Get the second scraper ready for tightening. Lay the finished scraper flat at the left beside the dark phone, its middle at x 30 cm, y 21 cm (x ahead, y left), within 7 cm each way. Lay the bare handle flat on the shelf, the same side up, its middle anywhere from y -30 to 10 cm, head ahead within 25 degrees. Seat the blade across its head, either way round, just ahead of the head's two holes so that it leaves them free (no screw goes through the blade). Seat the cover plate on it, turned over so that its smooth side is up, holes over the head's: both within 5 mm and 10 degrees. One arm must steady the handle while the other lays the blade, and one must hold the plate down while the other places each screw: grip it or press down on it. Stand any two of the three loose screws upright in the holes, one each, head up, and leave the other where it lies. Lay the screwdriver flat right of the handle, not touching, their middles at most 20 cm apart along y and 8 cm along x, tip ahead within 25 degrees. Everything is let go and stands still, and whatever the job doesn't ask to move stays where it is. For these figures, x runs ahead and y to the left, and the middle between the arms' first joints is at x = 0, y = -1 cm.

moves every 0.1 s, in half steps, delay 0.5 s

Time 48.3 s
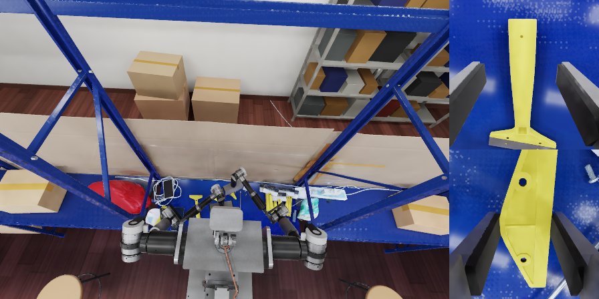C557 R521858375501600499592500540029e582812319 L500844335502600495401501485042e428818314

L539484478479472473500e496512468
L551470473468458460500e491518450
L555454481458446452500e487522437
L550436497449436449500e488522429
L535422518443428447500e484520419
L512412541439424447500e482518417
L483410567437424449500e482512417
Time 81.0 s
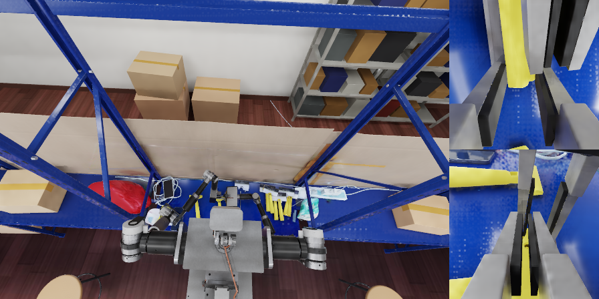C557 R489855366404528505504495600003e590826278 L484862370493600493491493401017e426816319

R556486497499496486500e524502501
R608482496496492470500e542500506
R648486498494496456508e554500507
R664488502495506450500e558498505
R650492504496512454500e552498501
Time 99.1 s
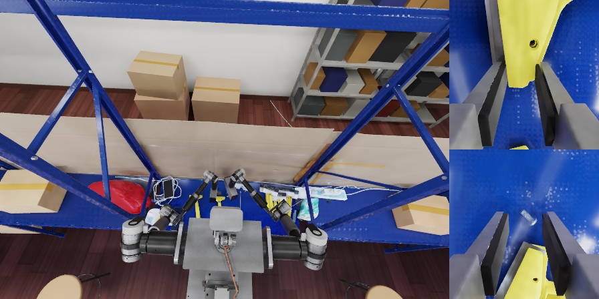C557 R513861374491599496534499406020e587810323 L484862370493600493491493401017e426816319

hold
hold
hold
R500504498
R500506498
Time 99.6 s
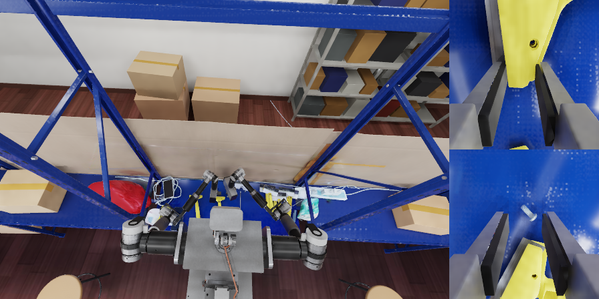C557 R513861374491599496535499406020e587810324 L484862370493600493491493401017e426816319

R502506498
R502504498500498498500
R500504498
R500504500
R500504500
R502506498
R502506498
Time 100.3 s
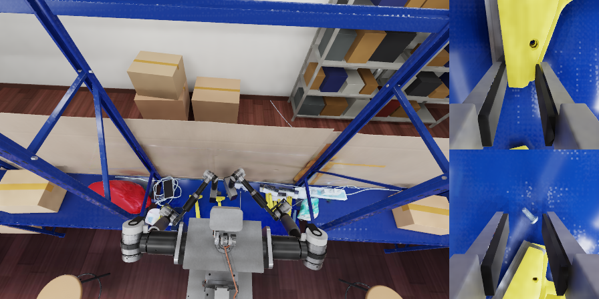C557 R513862373491600496535499406020e587810324 L484862370493600493491493401017e426816319

R500504498
R500504498
R502504498
R502504498
hold
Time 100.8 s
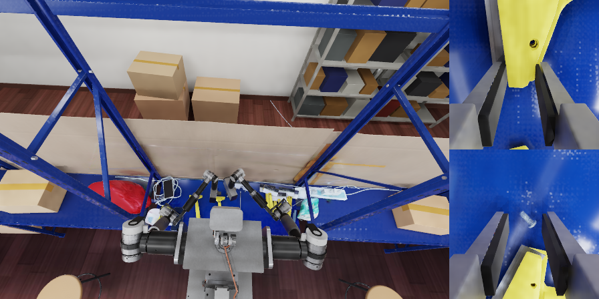C557 R513863373491600496535499407020e587810323 L484862370493600493491493401017e426816319

Re502494508
Re502494508
hold
hold
hold
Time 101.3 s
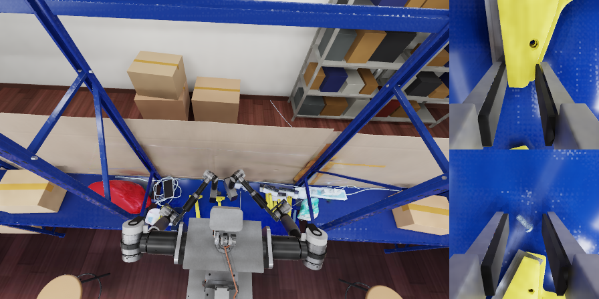C557 R513864373491600496535499406020e588811323 L484862370493600493491493401017e426816319

hold
R500502502498496500500
R498504502500490500500
R498504502502488500500
R498504500500488502500
R500502500500494502500
hold
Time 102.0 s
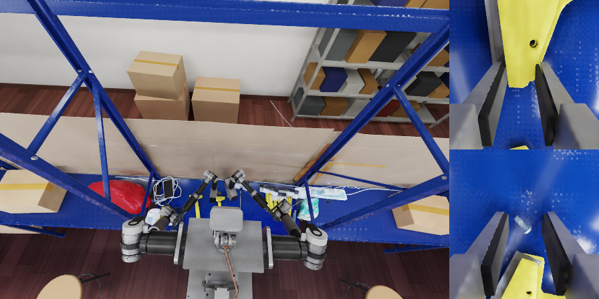C557 R513864373492599495537498407020e588810324 L484862370493600493491493401017e426816319

hold
hold
R500500500500498500495
R498500500500500500495
R498500500500500500495
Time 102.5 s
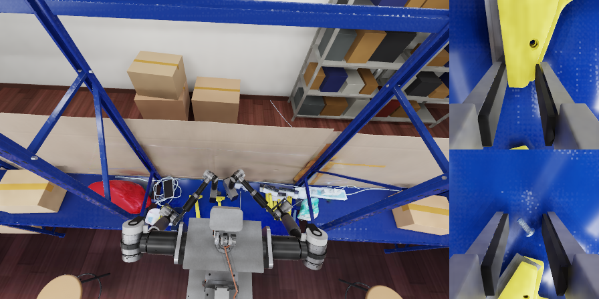C557 R513865373491599495543500410020e589810324 L484862370493600493491493401017e426816319

R500500500500500500495
R500500500500500500495
R500500500500500500495
R500500500500500500495
R500500500500500500495
R500500500500500500495
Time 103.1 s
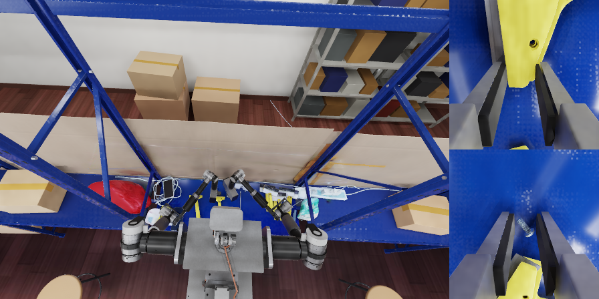C557 R513865373491599495543500410012e589810324 L484862370493600493491493401017e426816319

R506494500500500500508
R512490499
R520494499
R522500499
R520502501
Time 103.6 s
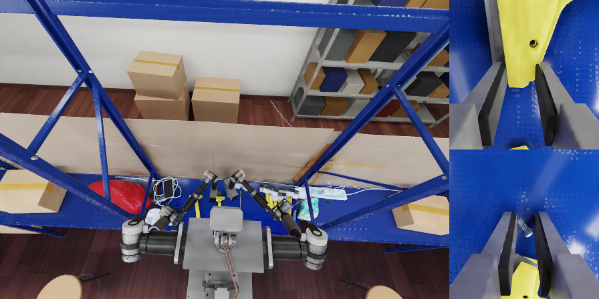C557 R513865373491599495543500410010e590810324 L484862370493600493491493401017e426816319

R518502499
R518500499
R516502499
R510502499
R510500499
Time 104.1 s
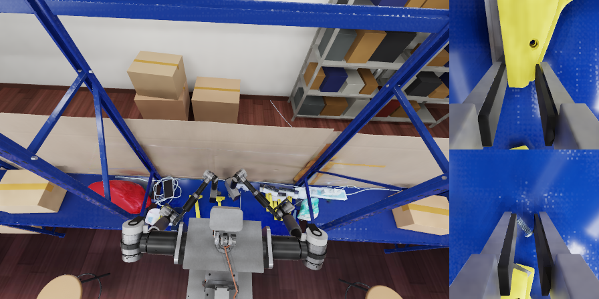C557 R518864373491600496543500410010e593811324 L484862370493600493491493401017e426816319

R510500499
R510502499
R510502499
R510500497
R508500498
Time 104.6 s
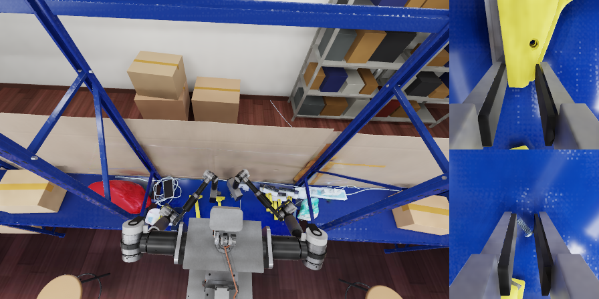C557 R521864373491600496543500410010e596811323 L484862370493600493491493401017e426816319

R506502500
R506502500
R506500500
R506500500
R506500500
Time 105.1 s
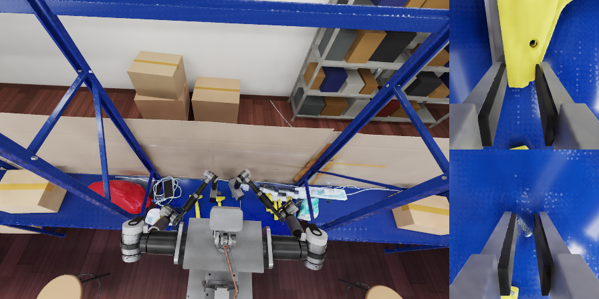C557 R524864373491600496543500410010e598812323 L484862370493600493491493401017e426816319

R506500500
R504500500
R504502500
R504500500
R506500500
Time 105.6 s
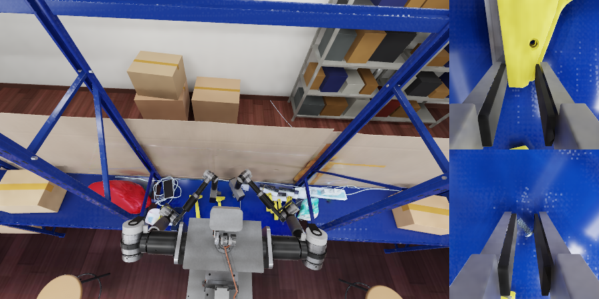C557 R525864373491600496543500410010e599812322 L484862370493600493491493401017e426816319

R506502500
R506500500
R504500500
hold
hold
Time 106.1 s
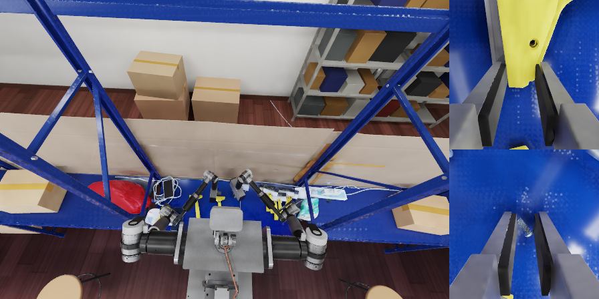C557 R526864373491600496543500410010e600812322 L484862370493600493491493401017e426816319

hold
hold
R500500498498500500514
R500500500498500500507
hold
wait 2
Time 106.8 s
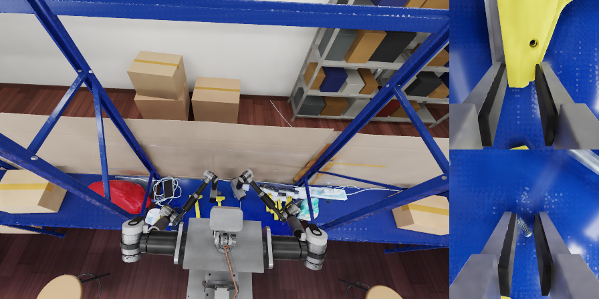C557 R527864372491600495543500410010e600812322 L484862370493600493491493401016e426816319

hold
hold
hold
hold
R500488500
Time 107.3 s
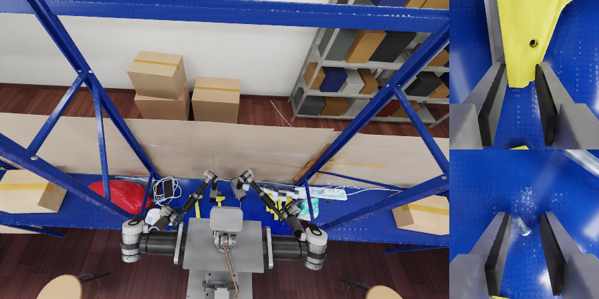C557 R527864372491599494543499410017e600812322 L484862370493600493491493401016e426816319

R498476500
R498480502
R498480502
R500476500502500502500
R500482502
R500494502
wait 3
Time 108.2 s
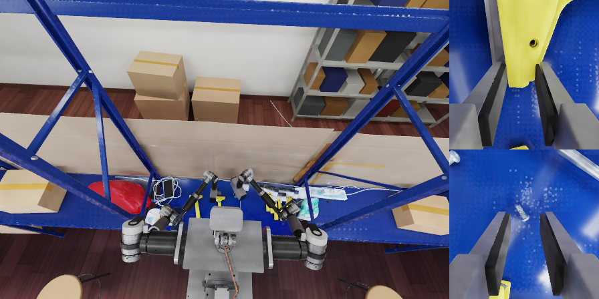C557 R526858372490599495544500410017e600811323 L484862370493600493491493401016e426816319

Re500500500
R500500500500498500500e500500500
R500500500502494500500e498500500
R500500500502490500500e498500500
R500500498502486500500e498500502
R500500498502482500500e498500500
R500500500502480500500e496500500
R500500500502478500500e498500502
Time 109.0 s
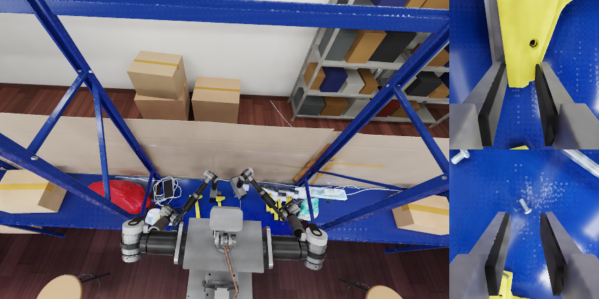C557 R527857373490599496546501411017e600811324 L484862370493600493491493401016e426816319

R500500498502474500500e498500502
R500500498504472498500e498500500
R500502498504470498500e498500500
R498502498504468500500e498500500
R498500500504466500500e498500498
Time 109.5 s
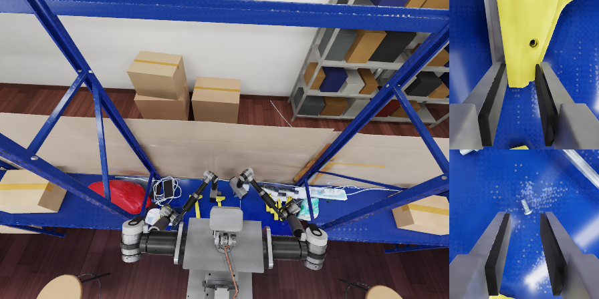C557 R527857373491599496560502420017e600811324 L484862370493600493491493401016e426816319

R500500500504464500500e498500500
R500500498504462500500e498500500
R500500498504460498500e496500500
R500500498504458498500e496500500
R498500498504456500500e498500498
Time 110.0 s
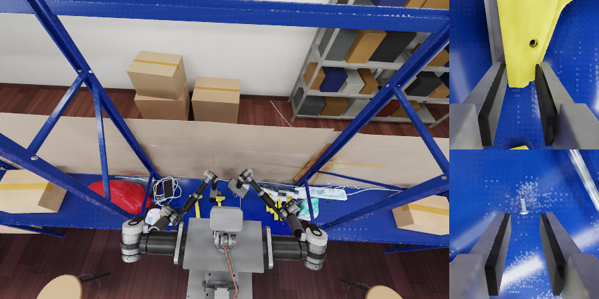C557 R527858372493600497581504442017e599811324 L484862370493600493491493401016e426816319

R498500498504456500500e498500498
R500500498504454498500e496500500
R500500498504452498500e496500500
R498500498504452498500e496500500
R500500500504452498500e496500500
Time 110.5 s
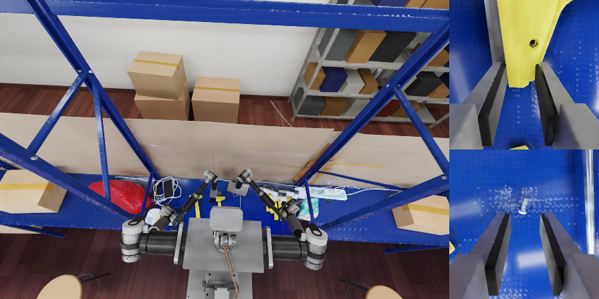C557 R527857372494600498598505483017e599811324 L484862370493600493491493401016e426816319

R500500498504452498500e496500500
R498500498502450498500e496500500
R498500498502450498500e496500500
R500500498504450498500e498500500
R500500498504448496500e496500500
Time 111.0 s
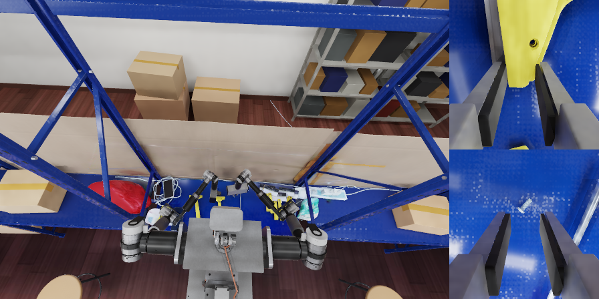C557 R527857372496600500597503526017e598811324 L484862370493600493491493401016e426816319

R500500500502450496500e494500500
R498500498502450496500e496500500
R498500498502450496500e498500498
R500500498502450496500e498502498
R500500498502450498500e500502498
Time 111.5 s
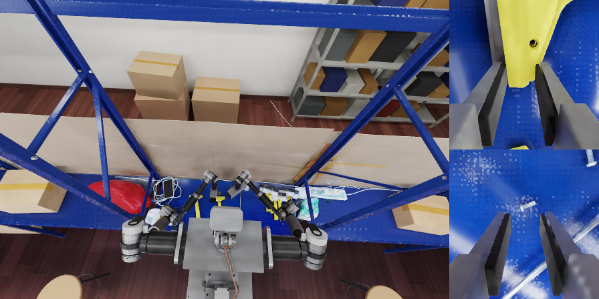C557 R527857371499600501572500569017e597811323 L484862370493600493491493401016e426816319

R498500498502452498500e498500498
R500500500502452496500e496500500
R500500498502452496500e496500500
R498500498500454496500e496500500
R498500498500456496500e494500500
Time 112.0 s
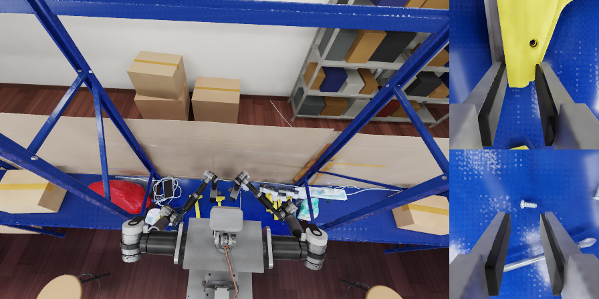C557 R527857371501600503526497596017e596811323 L484862370493600493491493401016e426816319

R498500498502458496500e496500500
R500498500502458496500e498500502
R500498500500460496500e496500500
R500500500500462496500e496500500
R498500498500464496500e496500500
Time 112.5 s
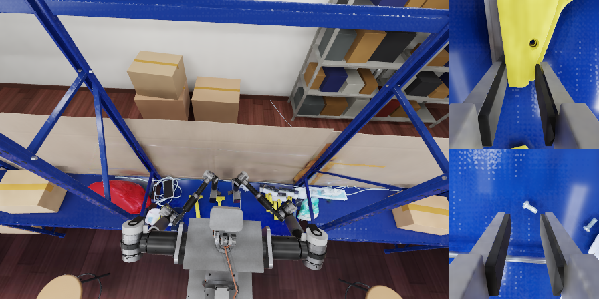C557 R527857371503600505481496598017e596811323 L484862370493600493491493401016e426816319

R500500498500466496500e496500500
R500500498500466496500e498500500
R498500500500468496500e498500500
R500500500500472496500e498500500
R500500498500474496500e498500500
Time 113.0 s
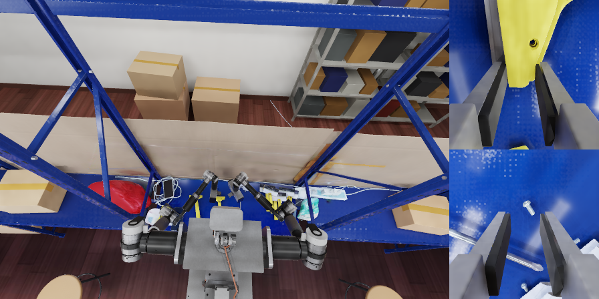C557 R527857371504600506446497584017e595811323 L484862370493600493491493401016e426816319

R498500498500478498500e498500500
R498498500500480498500e500500500
R500498500500482498500e498500500
R500500500500486498500e500500498
R500500500500488498500e498500500
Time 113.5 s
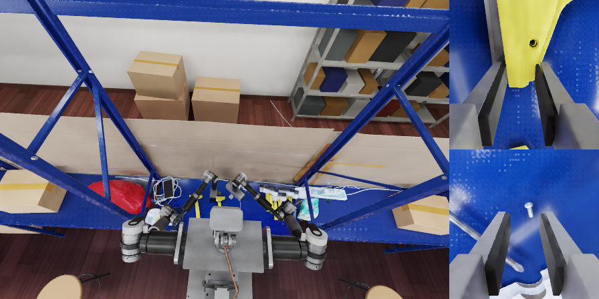C557 R527857370506600507425500566017e595811323 L484862370493600493491493401016e426816319

R500500498500492500500e500500500
Re500500500
Re498500500
hold
hold
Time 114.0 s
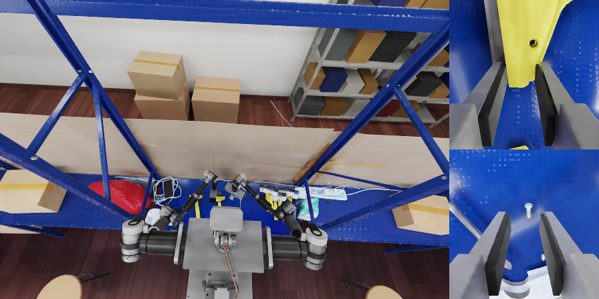C557 R527857370506599508416501555017e595811323 L484862370493600493491493401016e426816319

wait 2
R498506500
R498512500
R498512500
R498510500
R500510500
R500508498
R500506498
